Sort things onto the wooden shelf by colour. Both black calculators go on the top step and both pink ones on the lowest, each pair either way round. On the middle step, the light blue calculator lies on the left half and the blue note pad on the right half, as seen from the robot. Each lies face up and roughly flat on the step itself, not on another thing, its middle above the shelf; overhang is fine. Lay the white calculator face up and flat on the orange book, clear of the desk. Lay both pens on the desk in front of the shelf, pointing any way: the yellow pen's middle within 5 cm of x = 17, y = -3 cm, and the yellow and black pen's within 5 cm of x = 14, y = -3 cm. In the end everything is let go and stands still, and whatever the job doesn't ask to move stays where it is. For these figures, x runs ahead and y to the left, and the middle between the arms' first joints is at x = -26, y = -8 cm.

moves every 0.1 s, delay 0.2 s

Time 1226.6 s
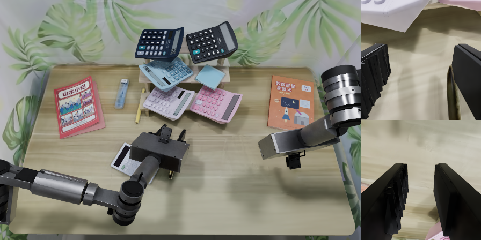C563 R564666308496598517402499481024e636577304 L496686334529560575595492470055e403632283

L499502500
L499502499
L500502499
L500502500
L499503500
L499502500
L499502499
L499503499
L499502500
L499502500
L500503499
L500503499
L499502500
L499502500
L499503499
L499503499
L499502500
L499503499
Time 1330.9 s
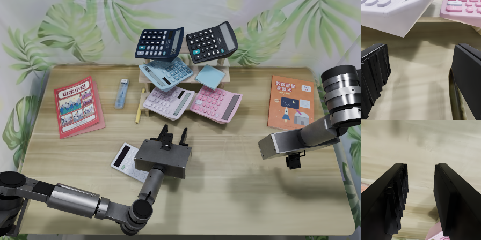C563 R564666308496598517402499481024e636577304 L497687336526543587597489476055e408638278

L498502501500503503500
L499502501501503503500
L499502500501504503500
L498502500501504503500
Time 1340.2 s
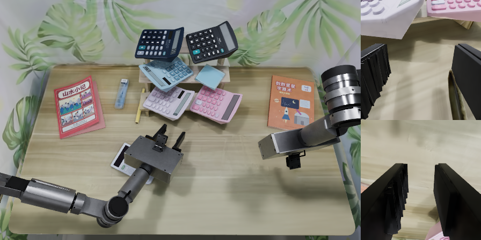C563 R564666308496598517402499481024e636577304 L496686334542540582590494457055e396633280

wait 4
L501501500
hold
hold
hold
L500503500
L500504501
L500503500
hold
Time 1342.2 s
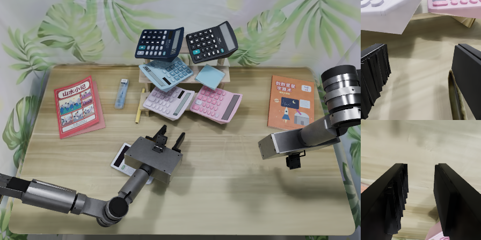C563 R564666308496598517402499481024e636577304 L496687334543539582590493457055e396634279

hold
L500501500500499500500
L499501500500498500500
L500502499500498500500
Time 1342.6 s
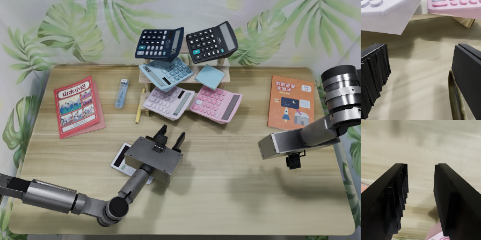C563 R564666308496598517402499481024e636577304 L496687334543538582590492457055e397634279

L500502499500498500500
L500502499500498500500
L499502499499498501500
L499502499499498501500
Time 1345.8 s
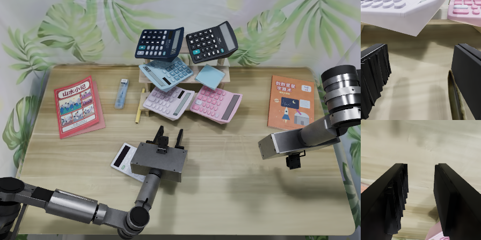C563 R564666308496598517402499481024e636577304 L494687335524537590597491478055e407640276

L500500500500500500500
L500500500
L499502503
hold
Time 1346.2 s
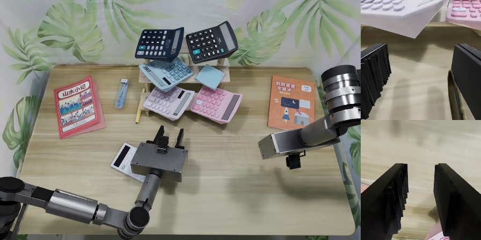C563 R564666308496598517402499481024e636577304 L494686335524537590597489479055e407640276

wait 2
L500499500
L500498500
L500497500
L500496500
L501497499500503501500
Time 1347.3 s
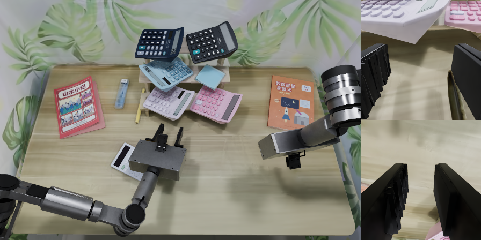C563 R564666308496598517402499481024e636577304 L494685336528536589596490474055e405639277

L501500498500505500500
L500500499500504501500
L501500498500504500500
hold
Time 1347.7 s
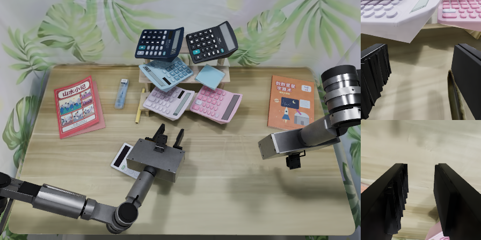C563 R564666308496598517402499481024e636577304 L495685335534536587594490467055e401637278

L500500499500502500500
L501501498500503500500
L500501498500503500500
L500500499500503500500
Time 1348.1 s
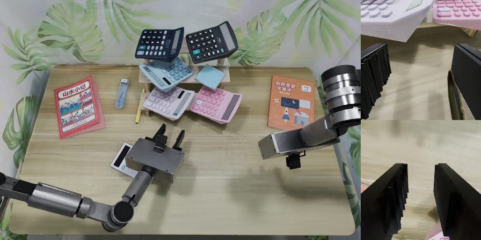C563 R564666308496598517402499481024e636577304 L495685334538536585592490463055e399636279

L500501499500503501500
L501501498
L500501499
L500501500
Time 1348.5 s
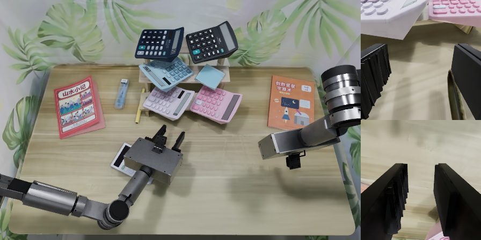C563 R564666308496598517402499481024e636577304 L495685333542537583591490459055e397634279

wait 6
L500501500
hold
hold
hold
L500503500
L501504500
L500503501
hold
L500501500
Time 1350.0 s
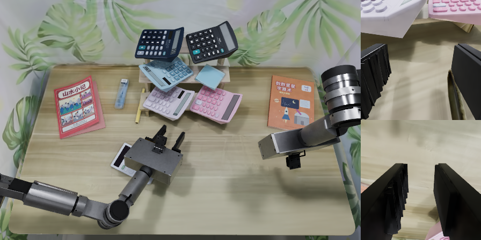C563 R564666308496598517402499481024e636577304 L496686333542536583591491459055e397634279

L500502500
L500502500
L500502500
hold
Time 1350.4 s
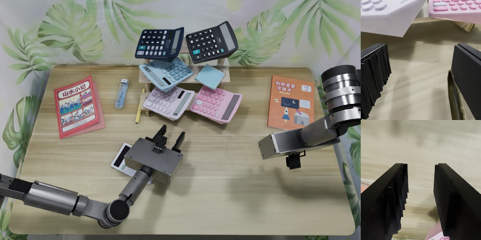C563 R564666308496598517402499481024e636577304 L496686334542536583591491459055e397635279

hold
L500501500
L500502500
hold
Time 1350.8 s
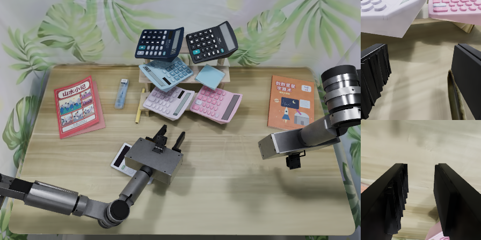C563 R564666308496598517402499481024e636577304 L496686334542536583591490459055e397635279

L500501500
L500502500
hold
hold
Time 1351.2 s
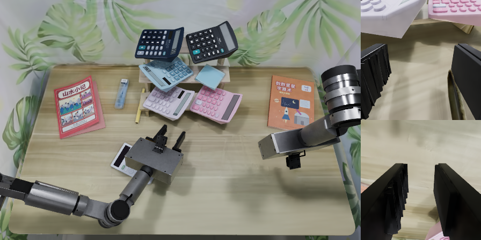C563 R564666308496598517402499481024e636577304 L496686334542535584591490459055e398635279

hold
L500502500
L500502500
L499502500
L499502500
L499502500
L500502500
L500502500
L499502500
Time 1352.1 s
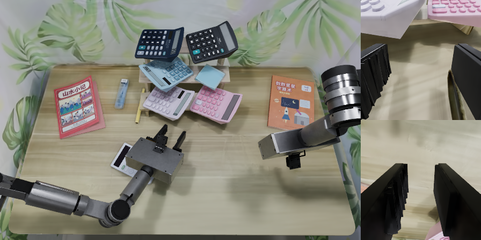C563 R564666308496598517402499481024e636577304 L496686334542535584590489459055e398635279

L499502500
L499502499
L499502499
L500502500
L500503500
L499503500
L499502499
L499502499
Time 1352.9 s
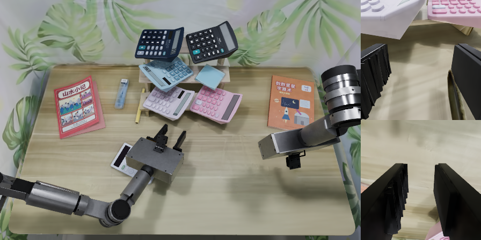C563 R564666308496598517402499481024e636577304 L497686334542535584590488459055e398635279

L499502500
L499503500
L499503500
L499503499
L499503499
L500502499
L499502500
L499503500
L499503499
L499502499
L499503500
L499503500
L499502499
L499503500
L499503500
L499503499
L499503499
L499502499
L499503500
L499503500
L499502499
L498503499
L499503500
L499503500
L499503499
L499503499
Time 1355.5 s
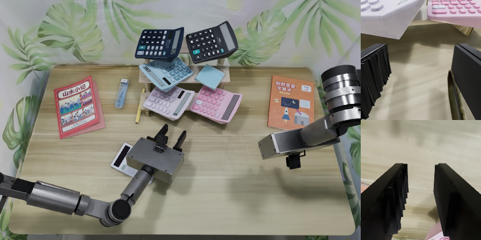C563 R564666308496598517402499481024e636577304 L497687335543534584590488459055e398635279

L499503499
L499503500
L499503500
L499502499
L499503499
L499503500
L499503499
L498503499
L499503500
L499503500
L499503499
L499503499
L499503499
L498503500
L499502500
L499503499
L499503499
L499503499
L499503499
L499503499
L499503499
L499503500
L499503500
L499503499
L498503499
L498503499
L499503499
L499503499
L499503499
L499503499
L499503499
L499503500
L499504499
L499503499
L499503499
L499503499
L499503499
L499503499
L499503500
L498503500
L499503499
L499503499
L499503499
L499504499
L499503499
L499503499
L498503500
L499503499
L499503499
L499503499
L498504500
L499503499
L499503499
L498504499
L498503499
L499503500
L499503499
L499503499
L499504499
L499503499
L499503499
L498504499
L499503499
L499503499
L499504499
L499503499
L499503499
L498504500
L498503500
L499503499
L499503499
L499503499
L499504499
L499504499
L498503499
L498503499
L499503499
L499503499
L499503499
L499503499
L499504499
L499504499
L499503499
L498503499
L498503499
L499504499
L499504499
L499503499
L499503499
L499504499
L499503500
L498503499
L498503499
L499503500
L499504499
L499503499
L499503499
L498504499
L499503499
L499503499
L499504499
L499503499
L498503499
L498504500
L499503499
L499503499
L499504499
L499503499
L499503499
L499503499
L499503499
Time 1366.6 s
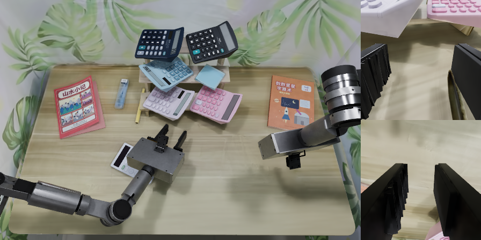C563 R564666308496598517402499481024e636577304 L497687335543534584590488459055e399635279

L498504499
L498504499
L499503499
L499503499
L499503499
L499504499
L499504499
L499503499
L498503499
L498503499
L499503499
L499504499
L499504499
L499503499
L499503499
L498504499
L499504499
L499503499
L498503499
L498504499
L499504499
L499503499
L499503499
L499503499
L499504499
L499504499
L499503499
L498503500
L498503499
L499503499
L499504499
L499504499
L499503499
L498503499
L498503499
L499503499
L499504499
L499504499
L499503499
L499503499
L499504499
L499504499
L498503499
L498503499
L499503499
L499503499
L499504499
L499504499
L499503499
L499503499
L499503499
L499503499
L498504499
L498504499
L499503499
L499503499
L499503499
L499504499
L499504499
L499503499
L498503499
L498504499
L499503499
L499503499
L499504499
L499504499
L499503499
L498503499
L498503499
L499503499
L499504499
L499504499
L499503499
L499503499
L499503499
L498504499
L498504499
L499503499
L499503499
L499503499
L499504499
L499504499
L498503499
L498503499
L499503499
L499504499
L499504499
L499503499
L498503499
L498503499
L499503499
L499504499
L499504499
L499503499
L499503499
L499504499
L498504499
L498503499
L499503499
L499503499
L499503498
L499504499
L499504499
L499503499
L498503499
L498504499
L499504499
L499503499
L499503499
L499504499
L499504499
L499503499
L498503499
L499503499
L499503499
L498504499
L498504499
L499503499
L499503499
L499504499
L499504499
L499503499
L499503499
L498504499
L498504499
L499503499
L499503499
L498503499
L499504499
L499504499
L499503498
L498503499
L498503499
L499504499
L499504499
L499503499
L499504499
L499504499
L499503499
L498503499
L498503499
L499503499
L499504499
L499504499
L499503499
L499503499
L499503499
L498504499
L498503499
L499503499
L499504499
L499504499
L499503499
L498503499
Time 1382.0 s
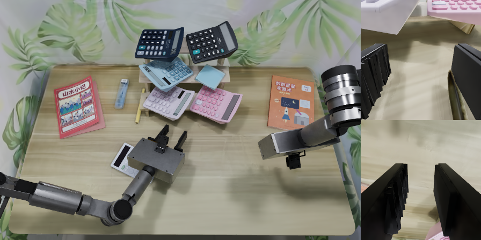C563 R564666308496598517402499481024e636577304 L497688335543534584590487459055e399636279

L498504499
L499503499
L499503499
L499504499
L499504499
L499503499
L498503499
L498503499
L499504498
L499504499
L499503499
L499503499
L499504499
L499504499
L498503499
L498503499
L499504499
L499503499
L499503499
L499504499
L499504498
L499503499
L498503499
L498503499
L499504499
L499504499
L499503499
L499503499
L499504499
L498504499
L498503499
L499503499
L499504499
L499504499
L499503499
L498503499
L498503499
L499504499
L499504499
L499503498
L499503499
L499504499
L498504499
L498503499
L499503499
L499504499
L499504499
L499503499
L498503499
L498503499
L499503499
L499504499
L499504499
L499504499
L499503499
L498503499
L498504499
L499503499
L499503499
L499504499
L499504499
L498503499
L498503499
L499503499
L499503499
L499504499
L498504499
L498503499
L499503499
L499504499
L499504499
L499503499
L498503499
L498504499
L499503499
L499503499
L499504499
L499504499
L499503499
L498503499
L498504499
L499503499
L499503499
L499504499
L499504499
L498503499
L498503499
L499503499
L499503499
L499504499
L499504499
L498503499
L498503499
L499504499
L499504499
L498503499
L498503499
L499504499
L499503499
L499503499
L499504499
L499503499
L498503499
L498504499
L499503499
L499503499
L499504499
L499503498
L498503499
L499504499
L499503499
L499503499
L499504499
L499503499
L498503499
L498503499
L499503499
L499503499
L499503499
L499503499
L499503499
L499503499
L498504499
L499504499
L499503499
L498503499
L498503499
L499503499
L499503499
L499503499
L499503499
L499503499
L499503499
L498503499
L499503499
L499503499
L499503499
L499503499
L498503499
L498503499
L499503499
L499503499
L499503499
L499503499
L499503499
L499503499
L499503499
L499503499
L498503499
L498503499
L499503499
L499503499
L499503499
L499503499
L499503499
L499503499
L499503499
L499503499
L498503499
L499502499501501501500
L499501499502501501500
L498501499502501501500
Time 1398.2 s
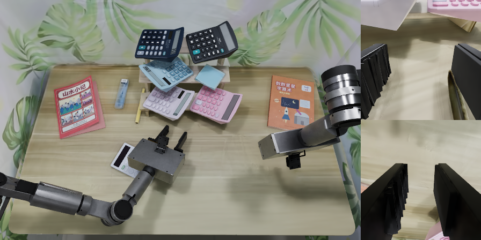C563 R564666308496598517402499481024e636577304 L498689335543534584590487459055e399636278

L498501499502501501500
L498501499502500501500
L499501499502500501500
L499501499502501501500
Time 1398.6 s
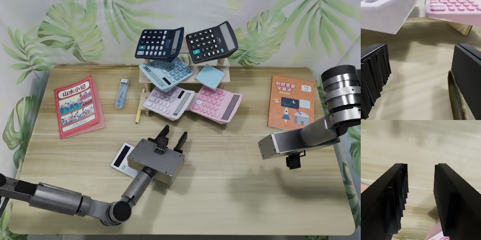C563 R564666308496598517402499481024e636577304 L498688335544531584590487458055e399636278

L498501499502501501500
L498501499503500501500
L499501499503500501500
L499501499
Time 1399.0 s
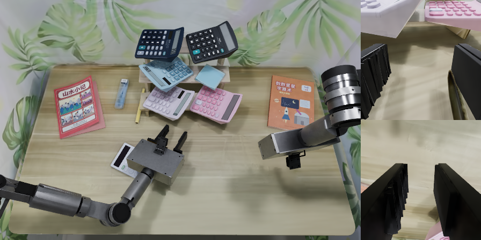C563 R564666308496598517402499481024e636577304 L498687334545528585590486458055e399637277

L498501499502500502500
L498502499
L499503499
L499504499
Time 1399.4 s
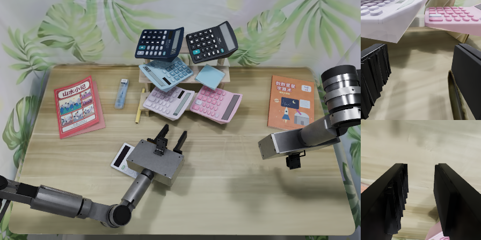C563 R564666308496598517402499481024e636577304 L497686334544525586590487458055e399637277

L499504499
L499503499
L498503499
L498503500
L499503499
L499504499
L498504499
L498503499
L499503500
L499504499
L499504499
L499503499
L498503499
L498503500
L499503499
L499504499
L499504499
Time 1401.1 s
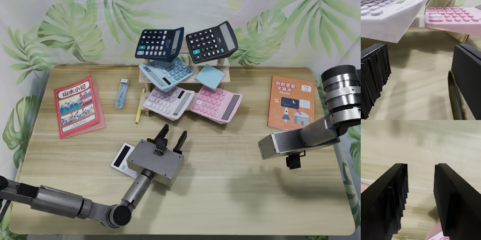C563 R564666308496598517402499481024e636577304 L497686334544524586590486458055e400637277

L499503499
L498503500
L498503499
L499503499
L499504499
L499504499
L499503499
L498503499
L499504499
L499504499
L499503499
L499503500
L498504500
L498504499
L499503499
L499503499
L498503499
L498503499
L499504499
L499504500
L499503500
L499503499
L498503499
L498503499
L499504499
L499504499
L499503499
L498503500
L498504500
L499504499
L499503499
L499503499
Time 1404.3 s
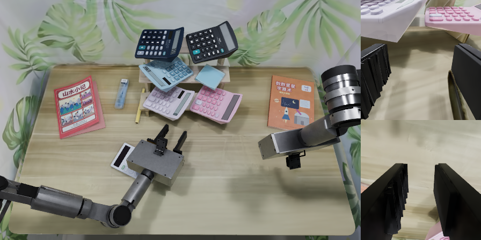C563 R564666308496598517402499481024e636577304 L497686334544524586590486458055e400637277

L499503499
L498503500
L498504500
L499503499
L499503499
L498504499
L498503499
L499503499
L499504500
L499504500
L499503499
L498503499
L498503499
L499503499
L499504499
L499504499
L499503499
L498503500
L499503500
L499504499
L498503499
L498503499
L499504499
L499503499
L499503499
L499504500
L498504499
L498503499
L499503499
L499504499
L499504500
L499503499
L498503499
L498503499
L499503499
L499504499
L499504500
L499503500
L498503499
L498503499
L499503499
L499504499
L498504499
L499503499
L499503500
L498504500
L499504499
L499503499
L498503499
L499503499
L499503500
L498504499
L499504499
L499503499
L499503499
L498504499
L498503499
L499503500
L499504499
L499504499
L499503500
L498503499
L498503499
L499503499
L499504499
L499504499
L498503499
L499503499
L499504500
L498504500
L498503499
L499503499
L499503499
L498503499
L499504499
L499504499
L499503500
L499503500
L498503499
L498504499
L499504499
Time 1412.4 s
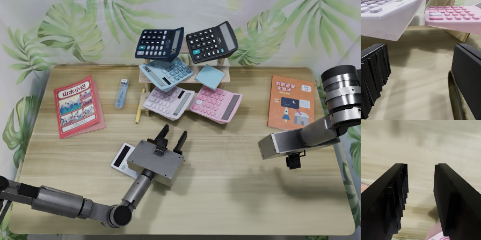C563 R564666308496598517402499481024e636577304 L497687334544524586590487458055e400638277

L499503499
L498503499
L498503499
L499504500
L499504500
L499503499
L499503499
L498503499
L498503499
L499504500
L499504499
L498503499
L498503500
L499503499
L499504499
L499504499
L499503499
L498503499
L498503499
L499504500
L499504499
L499503499
L499503499
L498503499
L498504500
L499504500
L499503499
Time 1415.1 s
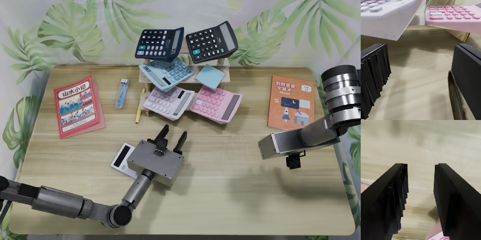C563 R564666308496598517402499481024e636577304 L497687334544524586590487458055e400638277

L499503499
L499503499
L498503499
L498504499
L499504499
L499503500
L499503499
L499503499
L498503499
L498503499
L499504500
L499504499
L499503499
L499503500
L498503499
L498503499
L499504499
L499504499
L499503500
L499503499
L498504499
L498503500
L499503499
L499503499
L499503499
L499504499
L499504499
L499503499
L498503500
L498503500
L499503499
L499503499
L499503499
L498504499
L498504500
L499503500
L499503499
L499503499
L499503499
L498503499
L498504499
L499504500
L499503499
L498503499
L499504500
L499504499
L498503499
L499503499
L499503499
L498503500
L499504500
L499504499
L499503499
L498503499
L498503499
L499503499
L499503499
L498504500
L499504499
L499503499
L498503500
L499503499
L499504499
L498504499
L498503499
L499503499
L499503500
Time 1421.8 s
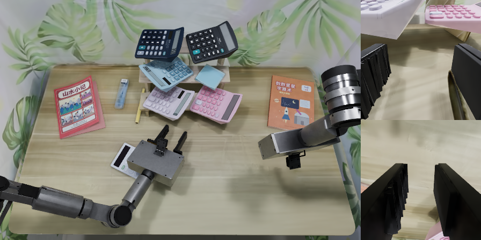C563 R564666308496598517402499481024e636577304 L498687334544524586590487458055e400638277

L498504500
L498504499
L499503499
L499503499
L499503499
L499504499
L498504500
L498503500
L499503499
L499503499
L498503499
L499504499
L499504499
L498503499
L499503499
L499503499
L498504499
L499504500
L499503500
L498503499
L498503499
L499503499
L499504499
L499504499
L498503499
L498503499
L499504500
L499504499
L498503499
L498503500
L499504499
L499503499
L499503499
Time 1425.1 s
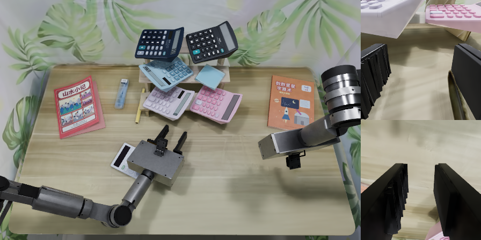C563 R564666308496598517402499481024e636577304 L498687335544524586590486458055e400638277

L499504499
L499503499
L498503499
L498503500
L499503500
L499504499
L499504499
L498503499
L499503499
L499503499
L498503499
L499504499
L499504499
L499503499
L499503500
L498504500
L498503499
L499503499
L499504499
L498503499
L498503499
L499503499
L499503500
L499504499
L499504499
L498503500
L498503499
L499504499
L499503500
L499503499
L498503499
L498503499
L499504499
L499504500
L498503500
L498503499
L499503499
L499503499
L498504499
L499504499
L499503500
L498503499
L499504499
L499503499
L499503499
L499504499
L498503499
L498503500
L499504500
L499504499
L499503499
